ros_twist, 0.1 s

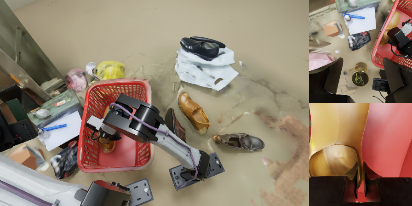R 302 149 50, 40 -3 -92, -30 -95 -10, 8. L 231 343 472, 63 10 -77, 12 -99 -4, 87. Camera -18 35 895, 46 -16 -88, -33 -95 0

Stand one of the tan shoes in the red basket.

right_twist: {linear: {x: -0.009, y: -0.002, z: 0.001}, angular: {x: 0.00, y: 0.00, z: 0.00}}
right_gripper: {position: 0.000}
left_twist: {linear: {x: 0.000, y: 0.000, z: 0.000}, angular: {x: 0.00, y: 0.00, z: 0.00}}
left_gripper: {position: 0.087}
